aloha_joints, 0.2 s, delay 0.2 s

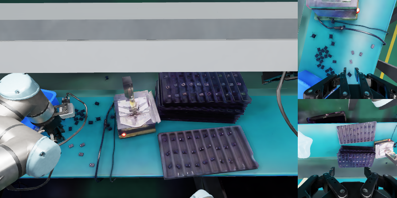R joints 44 -126 109 -94 -71 -42, 370 -377 424, 46 -2 -89, 2 100 -1, 88. L joints 62 -100 134 -125 -86 -133, 386 272 105, 5 5 -100, -96 -26 -6, 29. Camera 74 -57 758, 59 -1 -81, -1 -100 0
[1.089, -1.744, 2.342, -2.190, -1.506, -2.314, 0.33, 0.764, -2.195, 1.909, -1.641, -1.245, -0.726, 1.00]

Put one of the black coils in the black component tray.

[1.129, -1.552, 2.418, -2.435, -1.572, -2.503, 0.33, 0.764, -2.195, 1.909, -1.641, -1.245, -0.726, 1.00]
